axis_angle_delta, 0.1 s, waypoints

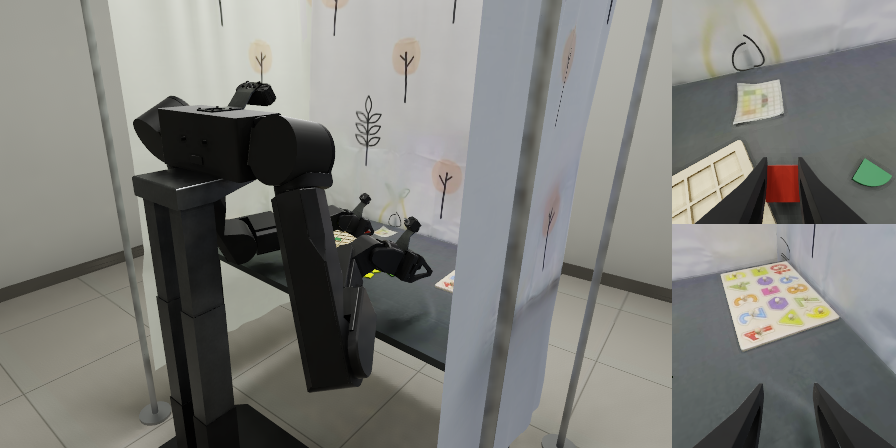R 332 -300 114, 82 -34 -45, -39 -92 0, 38. L 597 52 49, 86 -12 -49, -20 -97 -13, 23. Camera -559 -776 589, 72 60 -34, 64 -77 0

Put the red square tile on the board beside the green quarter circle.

right position: 0.0 0.0 -0.1; rotation: -0.73 -0.32 0.61 0.1; gripper: 3.8
left position: -1.1 1.3 0.0; rotation: -0.11 -0.13 0.99 4.6; gripper: 1.8
